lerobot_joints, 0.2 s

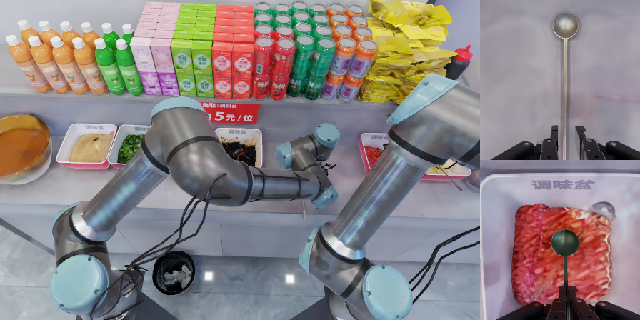R joints 52 -60 106 -134 -92 142, 527 -604 104, -5 -1 -100, 0 -100 1, 5. L joints 25 -40 77 -128 -88 115, 441 -262 59, 3 0 -100, 0 -100 0, 23. Camera -132 1 1052, 56 -1 -83, 2 -100 3
{"right_j1.pos": 51.9, "right_j2.pos": -60.5, "right_j3.pos": 106.4, "right_j4.pos": -133.7, "right_j5.pos": -92.0, "right_j6.pos": 142.0, "right_grip.pos": 6, "left_j1.pos": 24.7, "left_j2.pos": -40.5, "left_j3.pos": 77.3, "left_j4.pos": -127.5, "left_j5.pos": -87.9, "left_j6.pos": 114.8, "left_grip.pos": 26}

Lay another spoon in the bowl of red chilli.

{"right_j1.pos": 51.8, "right_j2.pos": -59.8, "right_j3.pos": 106.4, "right_j4.pos": -134.3, "right_j5.pos": -92.0, "right_j6.pos": 141.9, "right_grip.pos": 0, "left_j1.pos": 24.7, "left_j2.pos": -40.5, "left_j3.pos": 77.3, "left_j4.pos": -127.5, "left_j5.pos": -87.9, "left_j6.pos": 114.8, "left_grip.pos": 26}
